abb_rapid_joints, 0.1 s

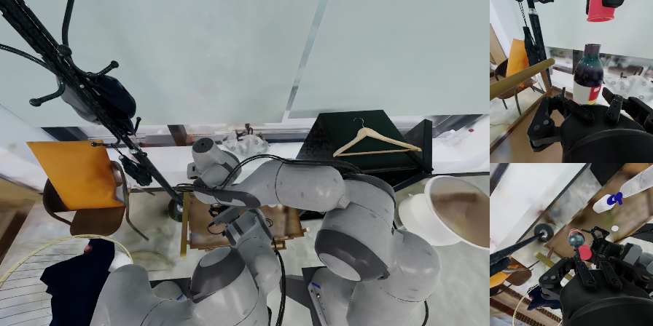R joints 40 29 8 -100 -5 128 -89, 440 136 937, -2 -2 -100, -67 -74 2, 31. L joints -92 52 34 -132 75 130 8, 440 143 793, 83 50 -25, 51 -86 -1, 88. Camera 98 48 1737, 51 -7 -86, -7 -100 4
T_ROB_R: MoveAbsJ [40.5,28.8,8.5,-100.3,-4.6,128.2,-88.5], vmax, fine, tool0;
T_ROB_R: g_MoveTo 30.7;
T_ROB_L: MoveAbsJ [-91.8,52.1,34.2,-131.7,74.8,129.9,7.7], vmax, fine, tool0;
T_ROB_L: g_MoveTo 87.6;

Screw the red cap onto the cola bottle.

T_ROB_R: MoveAbsJ [40.9,31.0,8.2,-99.3,-5.0,130.3,-87.6], vmax, fine, tool0;
T_ROB_R: g_MoveTo 0.0;
T_ROB_L: MoveAbsJ [-90.2,53.6,34.9,-130.4,77.1,132.4,6.8], vmax, fine, tool0;
T_ROB_L: g_MoveTo 87.2;
